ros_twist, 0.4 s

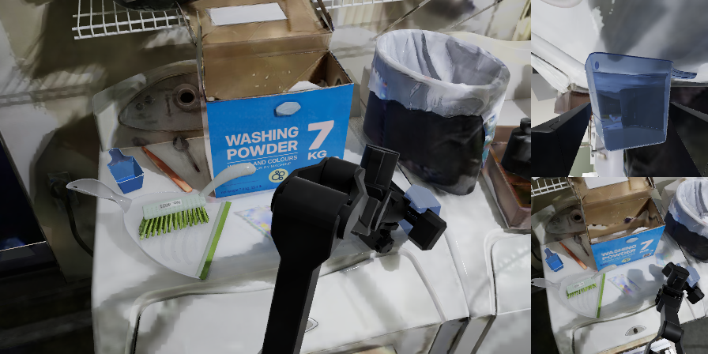R 326 -369 48, 33 -81 -49, 93 37 1, 74. Camera -249 49 681, 74 -15 -65, -20 -98 0

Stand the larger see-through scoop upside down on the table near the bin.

twist: {linear: {x: -0.001, y: 0.001, z: -0.008}, angular: {x: 0.02, y: 0.01, z: 0.00}}
gripper: {position: 0.085}
